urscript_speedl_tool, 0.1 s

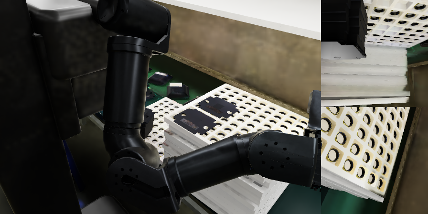R 339 445 500, 27 57 78, 94 2 -33, 107. L -189 572 919, 90 20 -40, 18 -98 -8, 20. Camera 707, 0 54 84, 100 0 0

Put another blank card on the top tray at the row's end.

speedl(in_tool([0.000, 0.000, 0.000, 0.00, 0.00, 0.00]), a=5) # right
rq_move(0) # right
speedl(in_tool([0.003, -0.043, -0.004, -0.50, -0.02, -0.02]), a=5) # left
rq_move(207) # left
